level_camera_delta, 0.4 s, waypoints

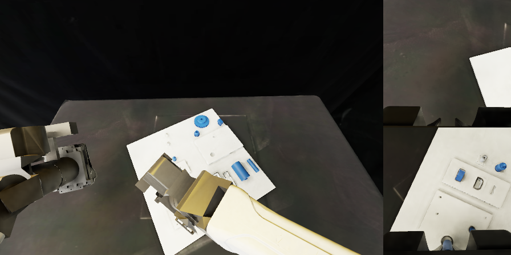R -20 500 71, -29 93 21, 59 0 81, 13. L -284 441 137, -13 82 56, 98 0 22, 21. Camera 553, -1 83 56, 100 1 0

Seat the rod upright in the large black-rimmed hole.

R497506501499500499487 L500500500500500500501
